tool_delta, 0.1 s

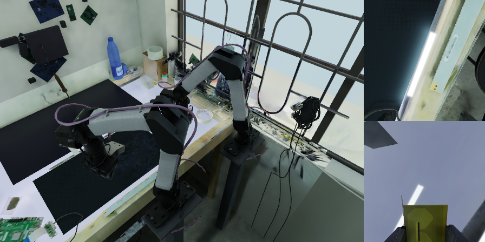R 2 843 835, 0 100 0, 95 0 -31, 24. L -261 699 471, 1 100 -1, 90 -1 -43, 39. Camera 856, 0 69 73, 100 0 0

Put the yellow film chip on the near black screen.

R499500490500500500493 L500500500500500500501
